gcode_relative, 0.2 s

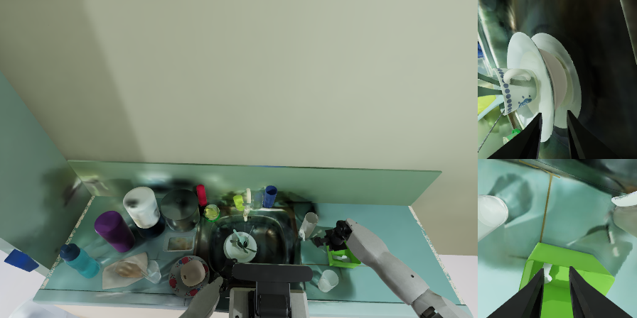R 478 -379 157, 2 7 -100, 98 21 3, 26. L 452 91 -1, 70 -30 -64, -56 31 -77, 26. Camera -46 69 1305, 70 1 -71, 2 -100 1

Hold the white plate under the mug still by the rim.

T1 G91 G1 X-3.1 Y29.2 Z-2.8 A2.1 B-0.4 C7.7 S23.3
T2 G91 G1 X2.8 Y-1.1 Z-4.0 A0.2 B0.4 C-0.1 S26.3
